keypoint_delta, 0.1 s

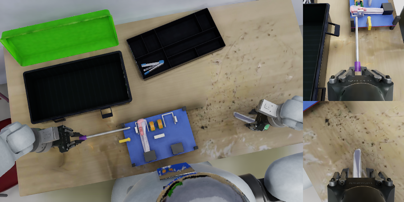R 368 1329 202, -24 97 10, 38 0 93, 46. L -254 1297 127, 49 86 11, 22 0 -98, 16. Camera 1343, 0 98 20, 100 0 0

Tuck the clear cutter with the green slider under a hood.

R499500500517500542483500459 L500500500496500515503500484
